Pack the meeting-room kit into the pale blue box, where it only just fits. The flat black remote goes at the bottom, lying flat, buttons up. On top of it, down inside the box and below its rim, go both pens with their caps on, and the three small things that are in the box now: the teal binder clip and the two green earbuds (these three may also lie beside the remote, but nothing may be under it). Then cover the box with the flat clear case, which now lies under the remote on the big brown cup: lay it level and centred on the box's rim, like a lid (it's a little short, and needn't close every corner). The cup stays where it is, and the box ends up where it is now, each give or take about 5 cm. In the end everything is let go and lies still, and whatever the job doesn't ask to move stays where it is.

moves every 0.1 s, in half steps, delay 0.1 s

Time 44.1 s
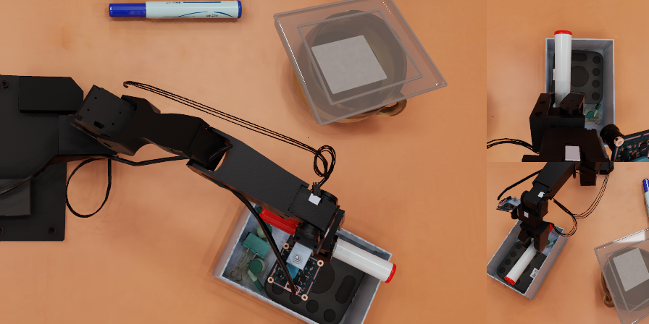C576 R550663253532593482457497410017

R502492496
R502494496
R502494496
R500496496
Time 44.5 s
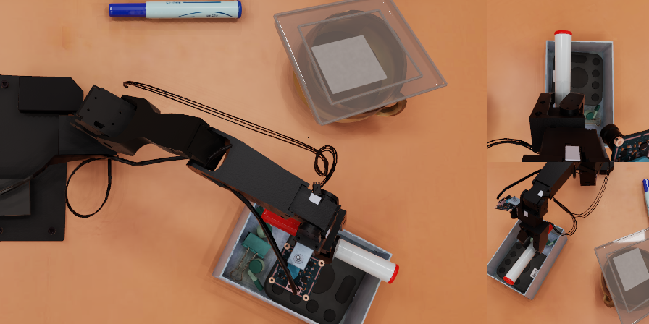C576 R550663253533592481457497410017

hold
hold
hold
hold
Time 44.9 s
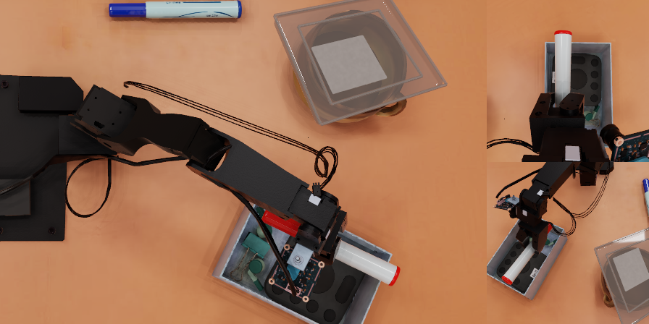C576 R550662252534592480456497410017

R502514502500498500490
R502528504498496500490
R496540508504496506490
R491542512505496512490
R494534510507496516490
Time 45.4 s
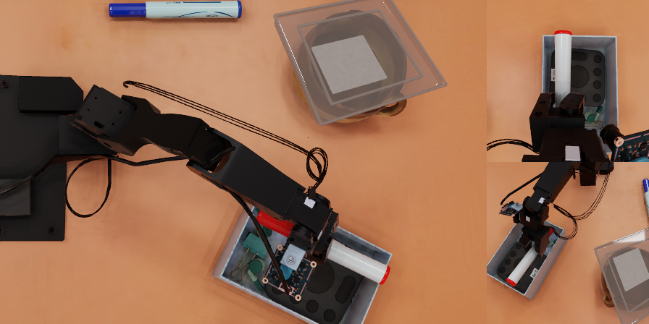C576 R549669253533593481457497410017

R496530508511496521490
R500528504511498521490
R502526502511498521490
R502514502507498512490
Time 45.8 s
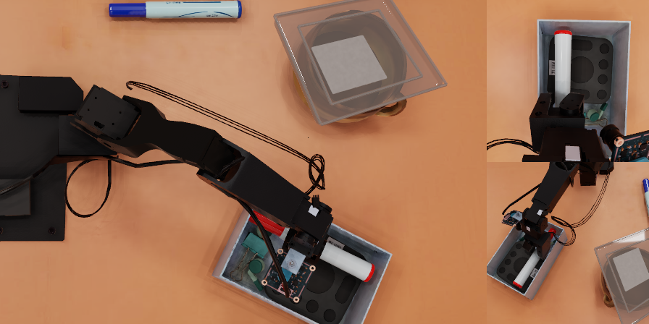C576 R548675253518598489457498410017

R502502502
hold
hold
hold
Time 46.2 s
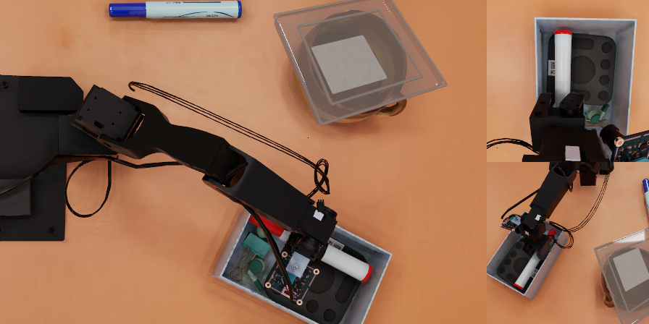C576 R549675253517598490458498409017

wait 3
R502502502500498500514
R500502502500498500505
R500500500
hold
hold
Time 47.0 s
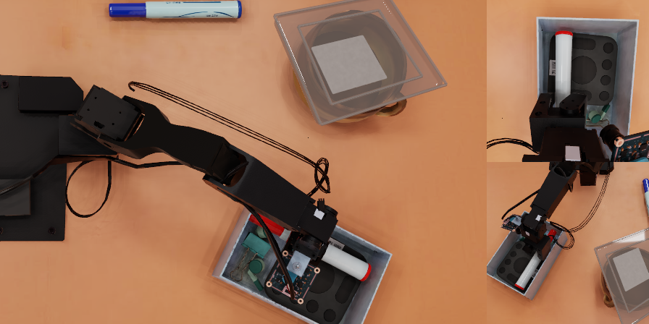C576 R549675253517598490458498409022

hold
R500472500
R500442502498500498500
R508436536500494494500
R512440575502488492500
R501452600506482494500
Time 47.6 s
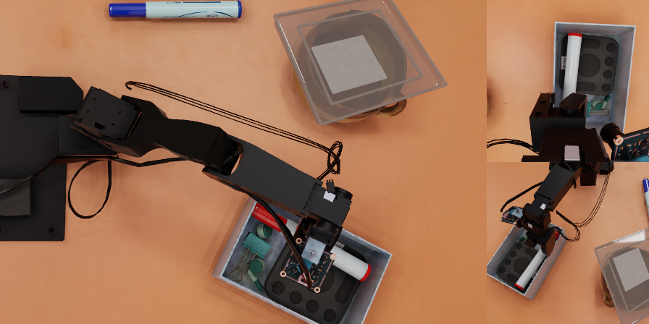C576 R550664261518598493463500407022

R488462612508482498500
R468468611510480502500
R455466604510478501500
R439478599510476502500
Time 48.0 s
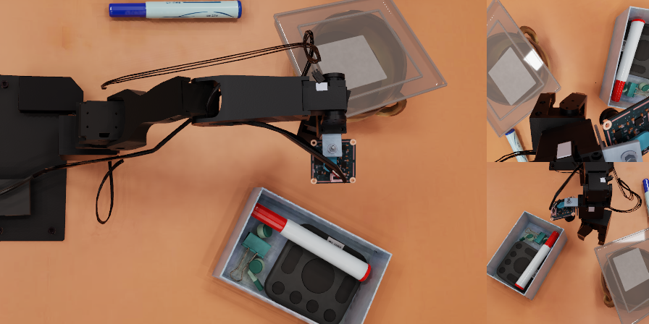C576 R545655285521598502476508403022

R431494597510474504500
R426522586510474508500
R424544578508474508500
R411556562505474512500
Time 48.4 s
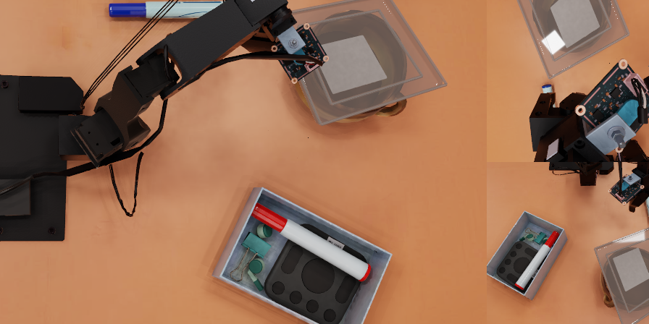C576 R529659305515598514494515401022

R403558549503474512500
R423564526497480512500
R447570509496486508500
R472546497492494506500
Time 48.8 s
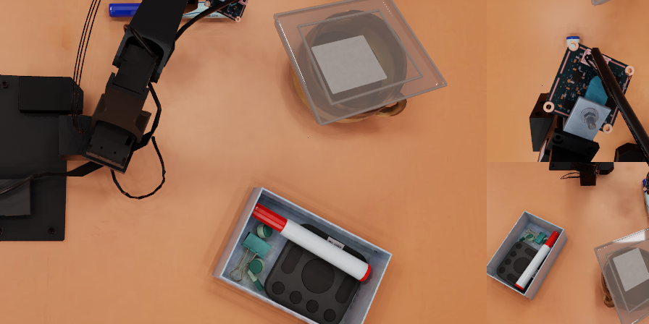C576 R513672313506598520508520402022

R492514492492498504500
hold
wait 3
R498514498498502500509
R498526498498500500509
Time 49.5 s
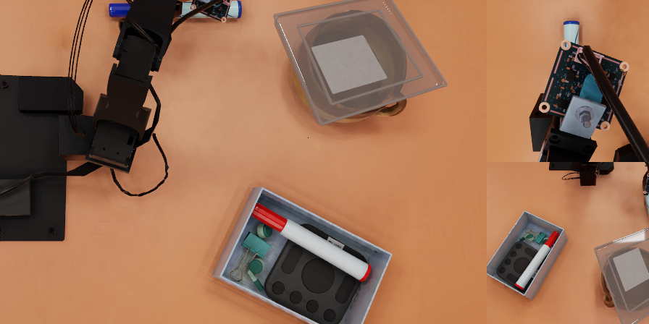C576 R512675313506598520507519402025

R498528496496500502507
R498526498
R498514498
R498504498
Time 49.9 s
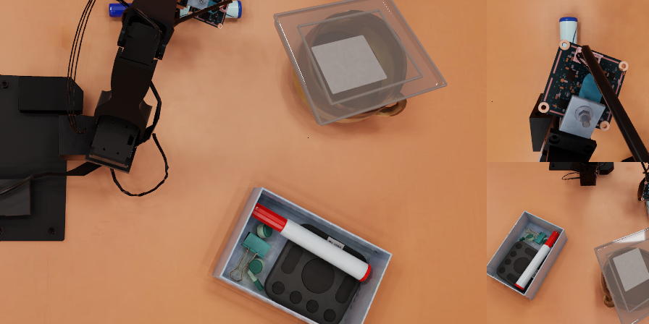C576 R512679313505598518507518402030

hold
hold
R498500498500500500470
R498500498500500500470
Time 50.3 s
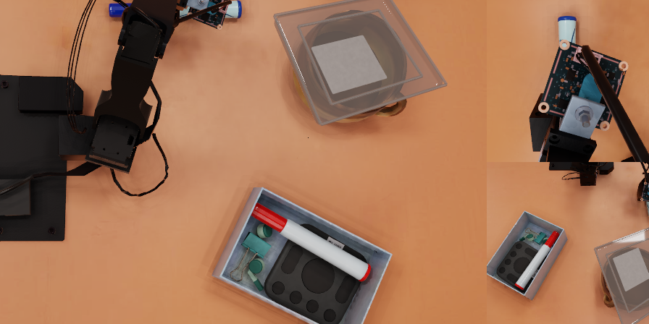C576 R512679313505598518507518402020

R500500500500500500477
R500500500500498500484
R500500500500500500484
R500500500500500500484
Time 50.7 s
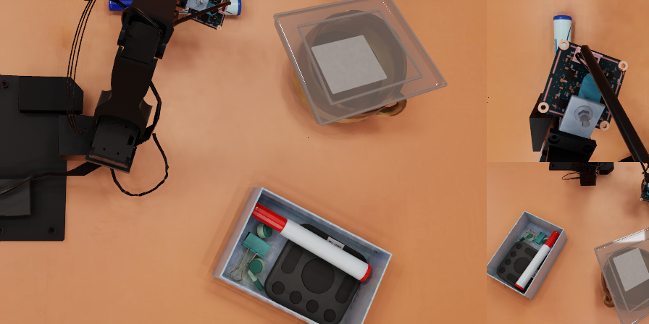C576 R512679313505598518507517402016

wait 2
R504458502502502498490
R510418502504504498490
R538400508514510491490
R560400501513514489490
R585436482509522486490
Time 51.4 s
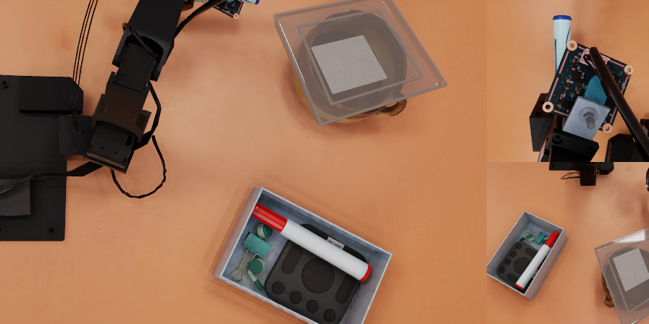C576 R520660311509598516503516401016

R604470467505524482490
R599492441495526486490
R592496427497528484490
R577496410493528486490
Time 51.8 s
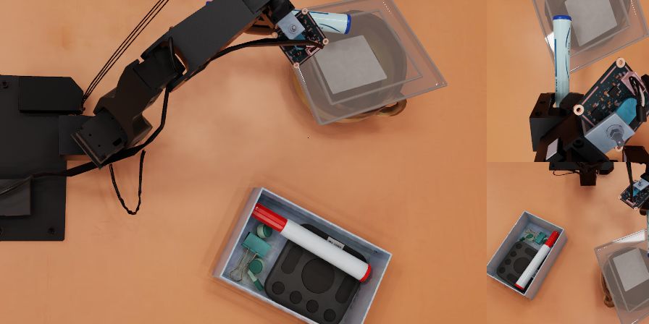C576 R538658300520597511490513401016

R567496401491526486490
R549496392489526487490
R534496386487526489490
R516496383486526491490
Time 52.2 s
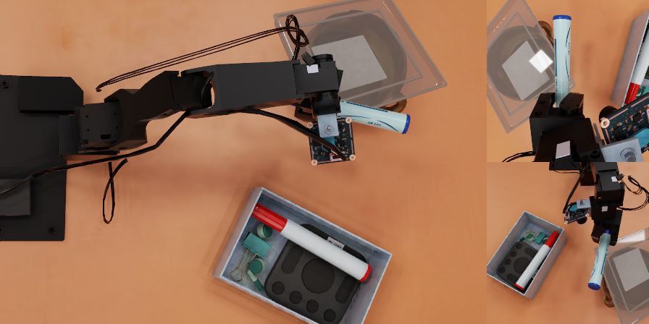C576 R549658275528596497474505404016

R502496380484524491490
R484494383484524495490
R470494384484526497490
R470512412492520506490
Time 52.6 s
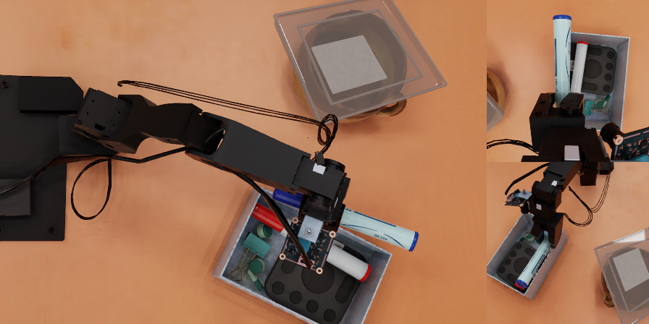C576 R546659252528594482459495409016

R473532443501512512490
R483522473502506508490
R493502490
R498496496
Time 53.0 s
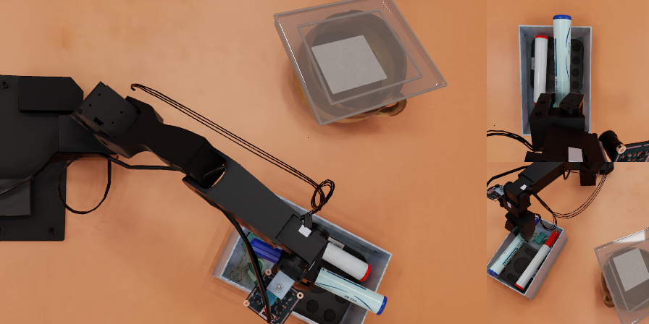C576 R544663247520597484457494410016

R498494496
R498494496
R498494496
R498496496
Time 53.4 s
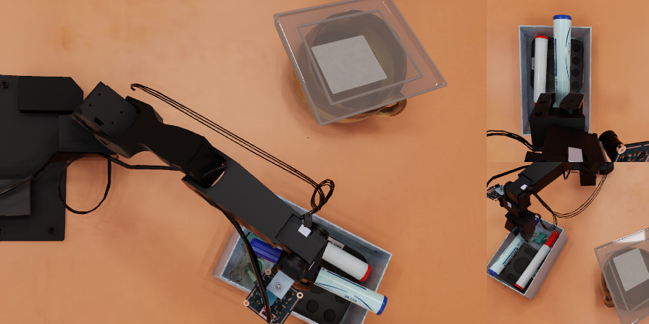C576 R544663247520596483457494410016

hold
hold
hold
R500512500
R498526502
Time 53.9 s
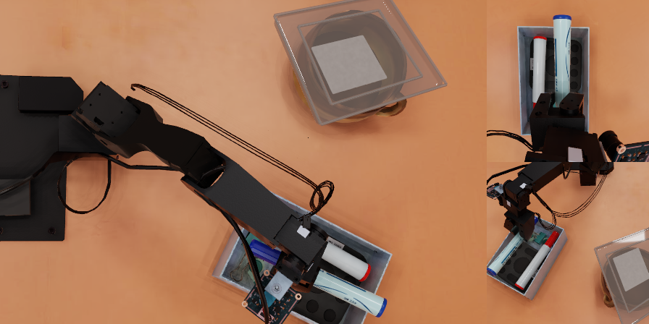C576 R544664246523596481456493410016

R492536506504498506490
R490538507507498510490
R494532504511500515490
R496528502515500519490
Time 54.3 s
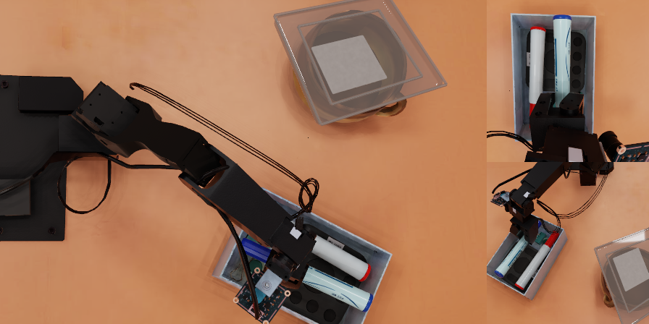C576 R542670247518597485457494410016

R498526500515500519490
R500524500515500519490
R502514500509500512490
R502504498
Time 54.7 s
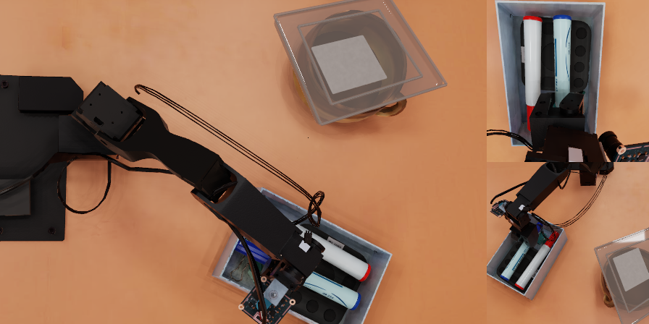C576 R542675247504600496458498409016

hold
hold
hold
hold
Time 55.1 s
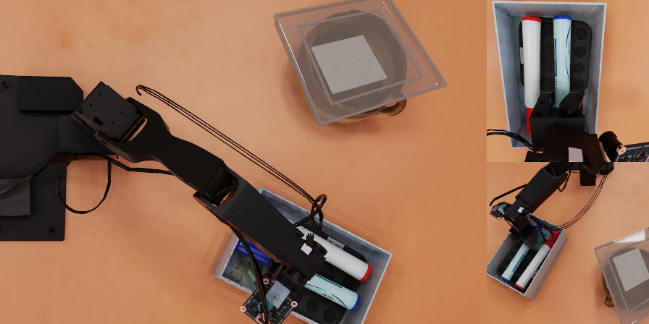C576 R542674247505600495458498409016

R500502500500500500514
R500502500500500500507
R500500500500500500505
hold
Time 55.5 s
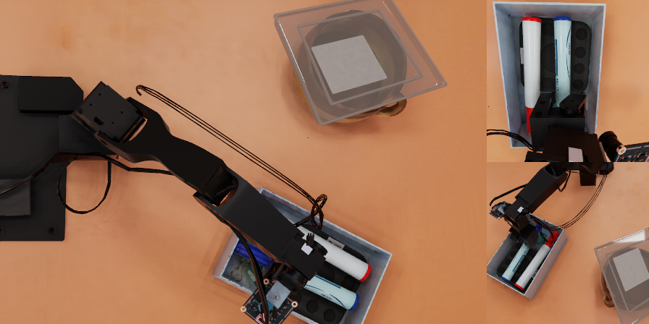C576 R542674247505600495458498409022

hold
hold
R502476502496498494500
R504448506491496490500
R515444527483466481500
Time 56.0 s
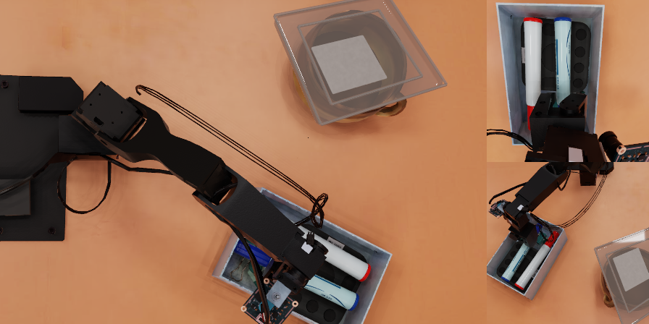C576 R542670247508599493458497409022

R522452545477438479500
R519476565471422477500
R519492569462414464500
R508500575458412464500
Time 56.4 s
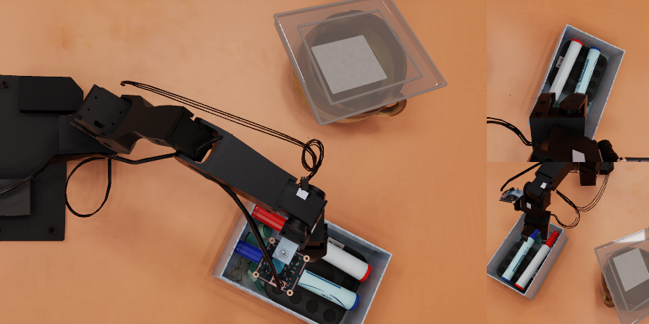C576 R547662257539590481507476403022

R502500574456414462500
R494500574456418462500
R490500574454422460500
R484500571452426454500
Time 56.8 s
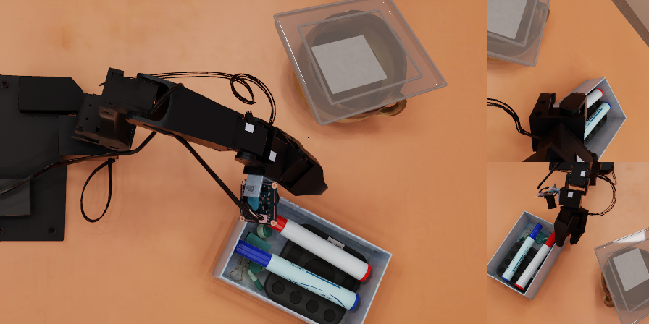C576 R548661273577563488544435438022

R479500569452428450500
R471504565451434447500
R465506562453438444500
R471514565467444446500
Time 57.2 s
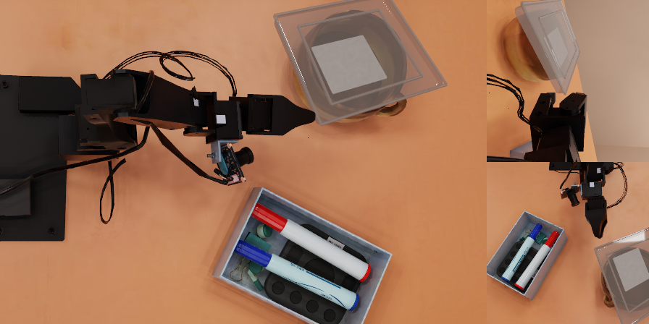C576 R544658286597517516519402490022

R481520567481448449500
R490518540491472478500
R497514512498492504500
R500500504
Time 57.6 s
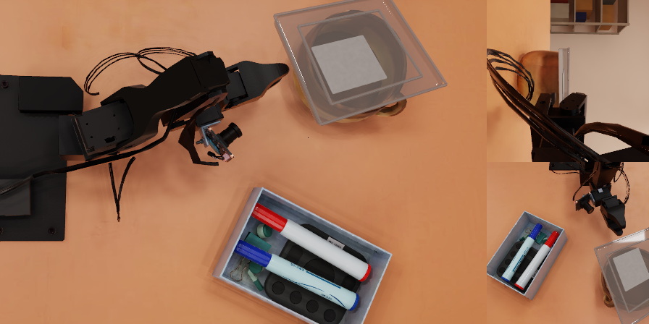C576 R541661294594499535498400501022

R498500504
R498500504
R498500504
hold
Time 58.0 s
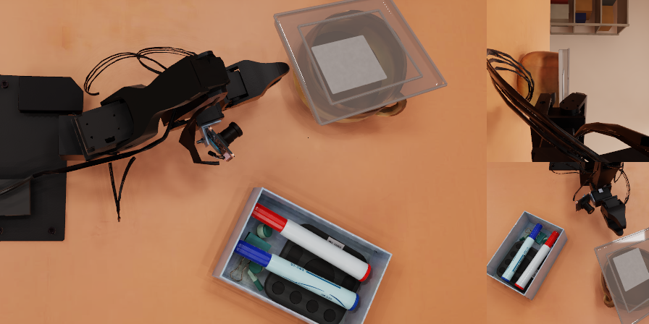C576 R541661295593499536499400501022

hold
hold
R500500500500500500508
R500500502500500500508
R500500500500500500506
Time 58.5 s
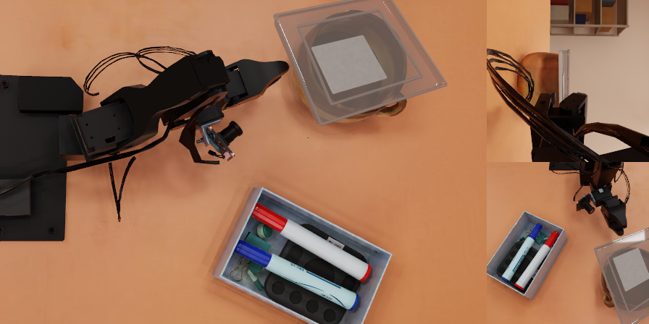C576 R541661295593499537499400501027

hold
hold
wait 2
R510498504
R520496509500500496500
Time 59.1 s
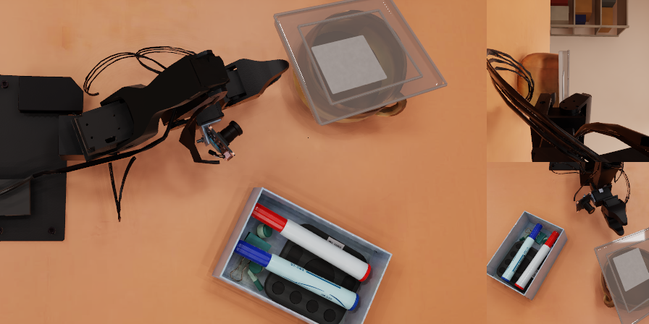C576 R541662295593502537501400502029

R524492509502500492500
R524494509
R514488507
R504480502
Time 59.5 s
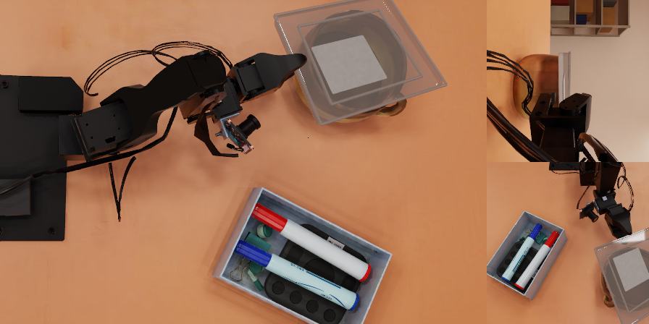C576 R546660297593499537498400501029

R502486492500506498500
R505494482500512498500
R507498482500512498500
R507498482500512498500
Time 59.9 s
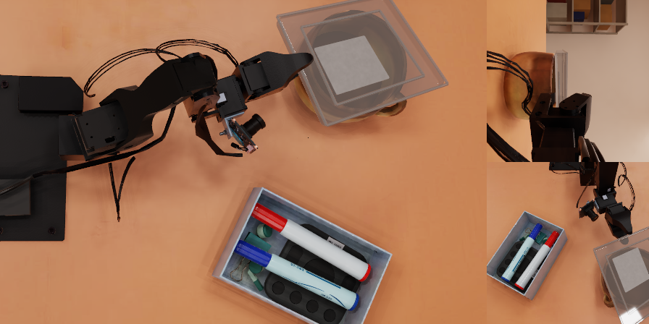C576 R546659295594498533498400501029

R503500488500508500500
R500500494
R500500496
R502498496
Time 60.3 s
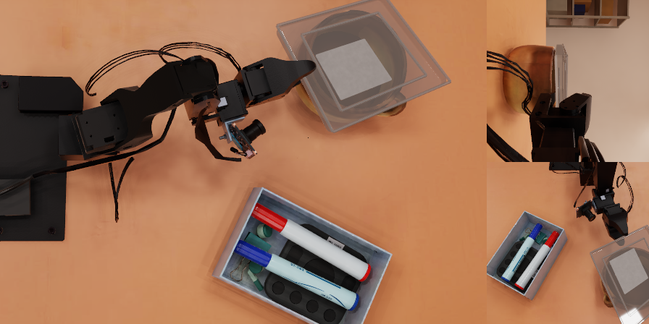C576 R547659294595498531498400501029

R502498496
R500498496
hold
hold
R500500498500500500471
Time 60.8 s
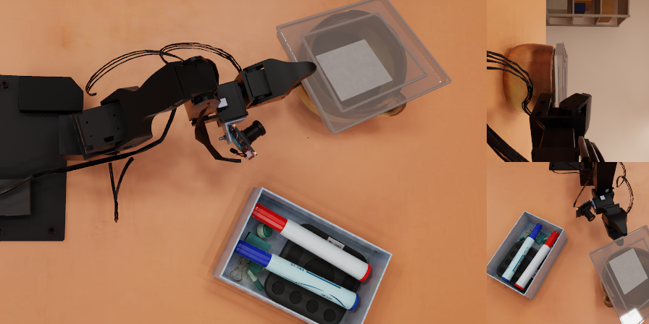C576 R547659294595498530498400501029

R500500500500500500471
R500500500500500500478
R500498500500500498488
R502498500502500498488
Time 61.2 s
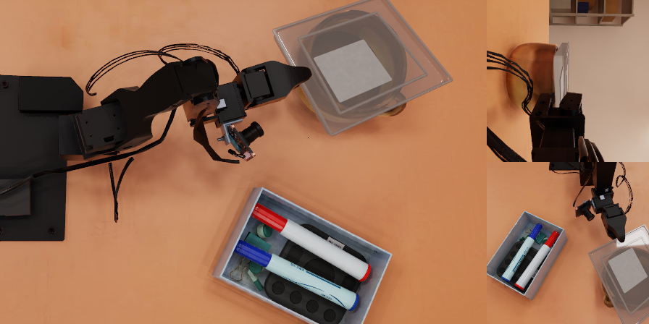C576 R546659294595501530500400501012

R502498500500500498488
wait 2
R503478486502508498490
R503458472502518498490
R497468432500542494490
R493492398500566496490
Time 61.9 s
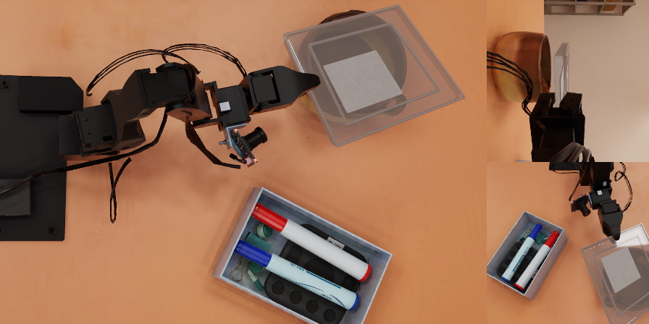C576 R547654286599497513497400501012

R477506391502572502490
R463502392500574500490
R451510405502572504490
R444516419504566504490
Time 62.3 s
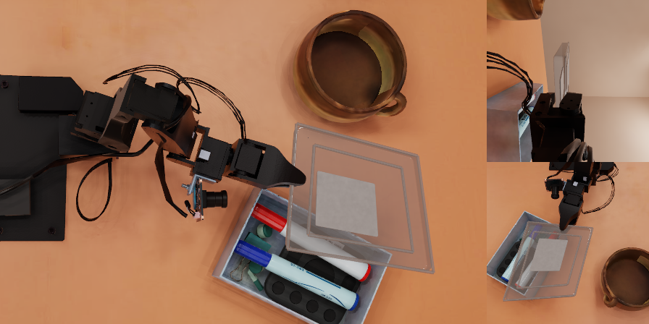C576 R541654263591498459499400502012

R468532456507536512490
R492542492511508517490
R500528502507498510490
R500510502504498504490
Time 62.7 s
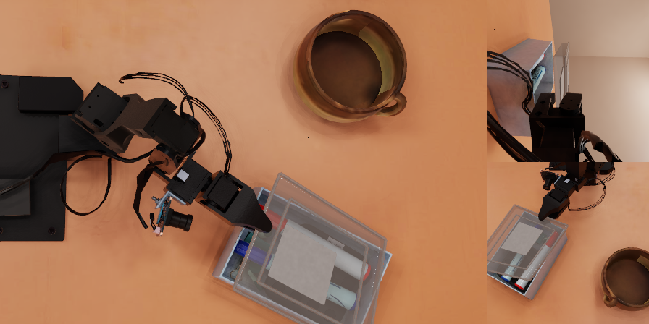C576 R537660257582506443506400497012

hold
hold
R502502502
R502502502
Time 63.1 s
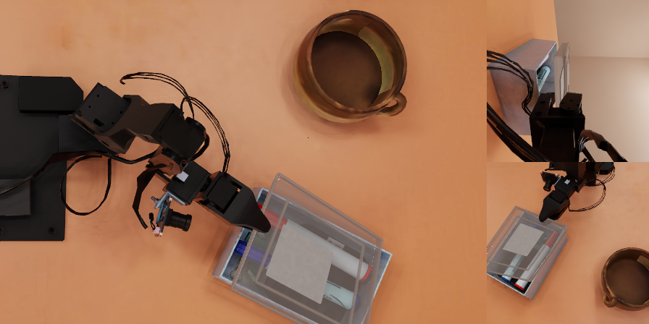C576 R537660257582507443506400497012

hold
hold
hold
R500502502500500502520
R500502500500500500520
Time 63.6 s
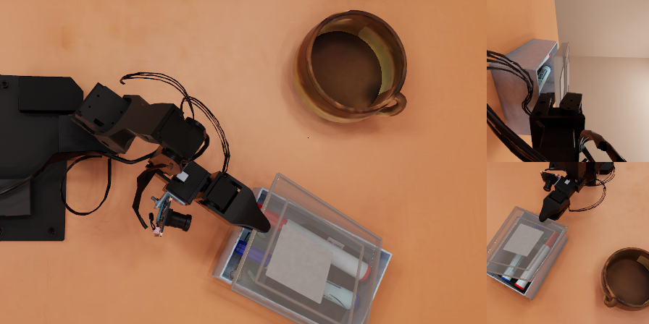C576 R537660257582507443506400497013

R500500500500500500518
R500500500500500500509
hold
hold
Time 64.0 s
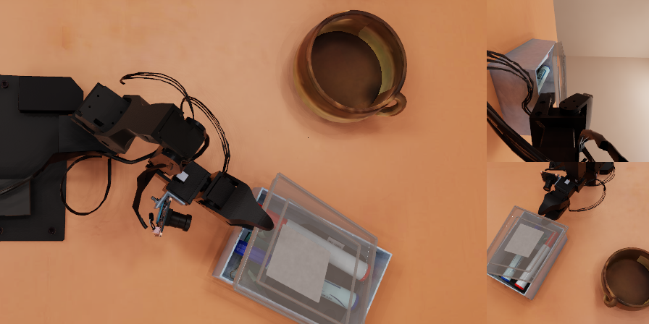C576 R537660257582506443505400498031

hold
hold
R500504500511500517500
R500508498522502533500
R500500498522502533500
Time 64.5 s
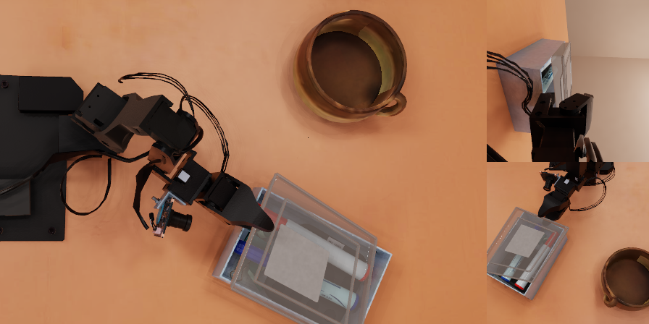C576 R537662257580523445520403488031

R500500500524500535500
R494498502524502533500
R492496504523502529500
R482482507511504515500
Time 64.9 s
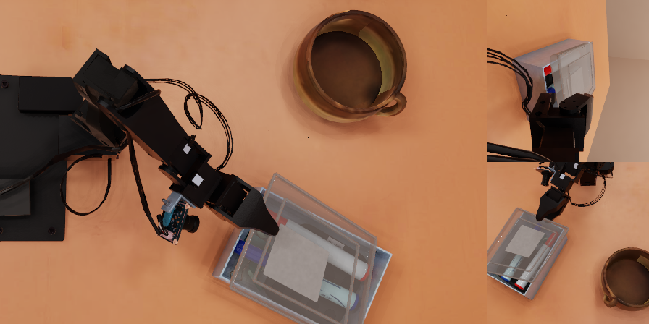C576 R536663257569555452546417470031

R471466511
R463458516498508498500
R457450520498510498500
R475464511496506494500
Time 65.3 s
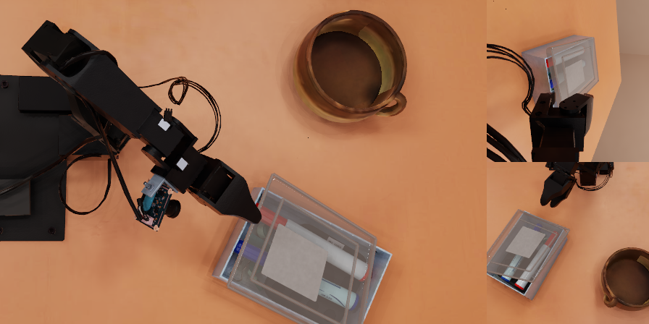C576 R528655261565558451547418466031

R494488502496502494500
hold
hold
hold
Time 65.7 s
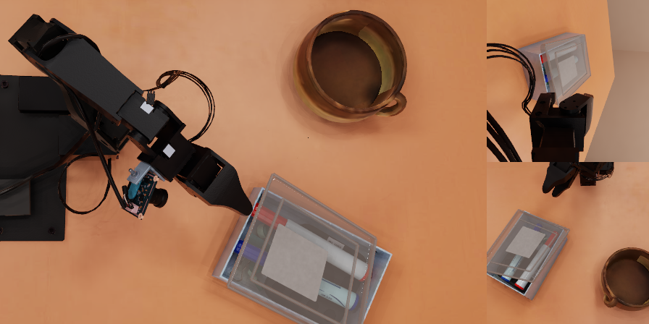C576 R528653261567555449544416468031

hold
hold
hold
hold
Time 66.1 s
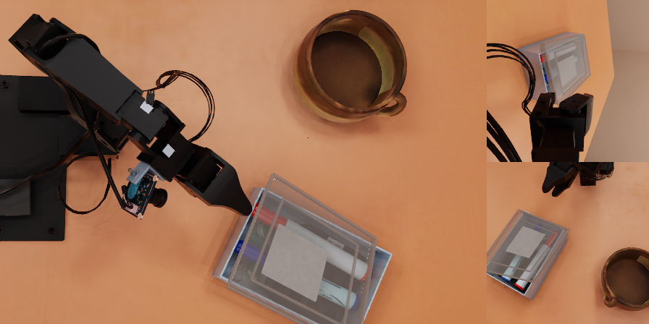C576 R528653261567554449544416468031

hold
hold
hold
hold
